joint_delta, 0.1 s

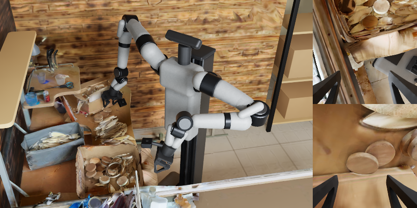R joints -54 112 -117 -111 -20 17 -2, 70 -493 53, 15 -31 -94, 98 -10 19, 64. L joints -30 79 -27 -147 58 65 -18, 401 149 202, 20 -35 -92, -85 -52 1, 64. Torso joints 583. Base. Camera 1257 847 1267, -64 -53 -56, -64 77 0

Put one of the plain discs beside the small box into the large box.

R516458497524531517524502 L500500500500500500500501
